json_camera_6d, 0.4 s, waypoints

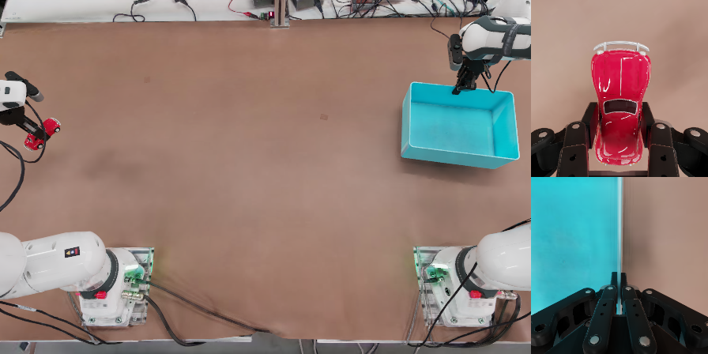R 637 -288 1060, 3 45 89, 17 -88 44, 5. L -699 -133 990, 3 35 93, 83 52 -22, 40. Camera 1036, -2 -33 -94
{"right": {"position": [0.637, -0.288, 1.060], "rotation": [-0.985, -0.135, 0.107, 0.169, -0.881, 0.442], "gripper": 0.005}, "left": {"position": [-0.699, -0.133, 0.990], "rotation": [0.560, -0.780, 0.280, 0.828, 0.516, -0.219], "gripper": 0.040}}

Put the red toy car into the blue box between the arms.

{"right": {"position": [0.473, -0.241, 1.038], "rotation": [-0.844, -0.502, 0.192, 0.535, -0.752, 0.385], "gripper": 0.000}, "left": {"position": [-0.530, -0.137, 0.984], "rotation": [0.358, -0.883, 0.303, 0.934, 0.331, -0.137], "gripper": 0.000}}
